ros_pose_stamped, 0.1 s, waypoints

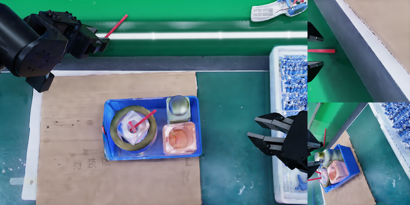R 265 -151 206, 31 55 -77, -87 49 0, 24. L 524 177 18, 38 -32 -87, 65 76 0, 33. Camera 157 4 844, 24 5 -97, 1 -100 -4
right_pose: {position: {x: 0.2655, y: -0.1505, z: 0.2058}, orientation: {x: -0.477, y: 0.811, z: 0.170, w: 0.292}}
right_gripper: {position: 0.0238}
left_pose: {position: {x: 0.5240, y: 0.1771, z: 0.0178}, orientation: {x: 0.332, y: 0.908, z: -0.088, w: 0.241}}
left_gripper: {position: 0.0335}

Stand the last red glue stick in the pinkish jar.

right_pose: {position: {x: 0.2659, y: -0.1500, z: 0.2057}, orientation: {x: -0.475, y: 0.811, z: 0.169, w: 0.296}}
right_gripper: {position: 0.0241}
left_pose: {position: {x: 0.5247, y: 0.1746, z: 0.0113}, orientation: {x: 0.335, y: 0.907, z: -0.089, w: 0.240}}
left_gripper: {position: 0.0345}
